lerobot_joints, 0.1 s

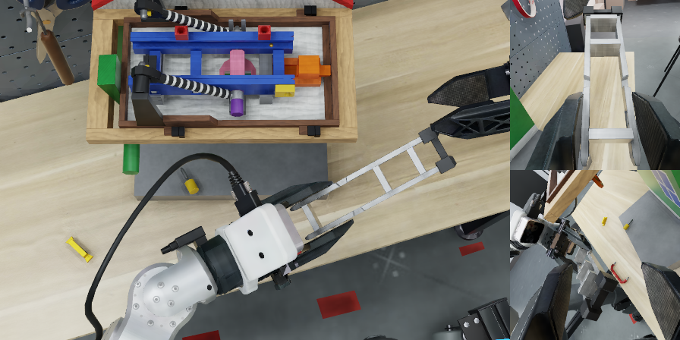R joints -50 -69 35 25 67 38 75, 278 -151 222, 12 93 -34, 64 -33 -69, 52. L joints -25 32 -34 -5 -16 -5 -35, 230 -42 169, 26 -95 -17, -96 -24 -12, 35. Camera 116 59 791, 26 -6 -96, -24 -97 0
{"right_j1.pos": -50.4, "right_j2.pos": -68.6, "right_j3.pos": 35.1, "right_j4.pos": 25.3, "right_j5.pos": 67.0, "right_j6.pos": 37.7, "right_j7.pos": 75.2, "right_grip.pos": 64, "left_j1.pos": -25.0, "left_j2.pos": 31.9, "left_j3.pos": -34.1, "left_j4.pos": -4.9, "left_j5.pos": -16.5, "left_j6.pos": -4.7, "left_j7.pos": -35.2, "left_grip.pos": 43}

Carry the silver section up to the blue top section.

{"right_j1.pos": -51.2, "right_j2.pos": -70.7, "right_j3.pos": 35.3, "right_j4.pos": 19.9, "right_j5.pos": 61.8, "right_j6.pos": 31.4, "right_j7.pos": 74.7, "right_grip.pos": 65, "left_j1.pos": -25.0, "left_j2.pos": 32.1, "left_j3.pos": -34.0, "left_j4.pos": -4.8, "left_j5.pos": -16.2, "left_j6.pos": -5.1, "left_j7.pos": -35.2, "left_grip.pos": 0}
